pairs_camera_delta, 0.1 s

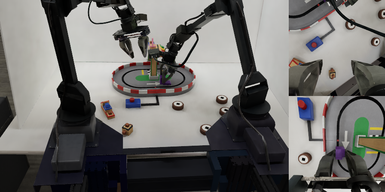R 93 -88 1316, -28 80 54, -9 -58 81, 28. L -24 -163 1081, 29 84 46, 83 2 -56, 55. Camera 713, 0 -84 -55

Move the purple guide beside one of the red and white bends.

R: position x=+2 y=+13 z=+3 rotation rx=-1.2 ry=+0.3 rz=-0.5 grip=-28 | L: position x=+0 y=+0 z=+0 grip=+1
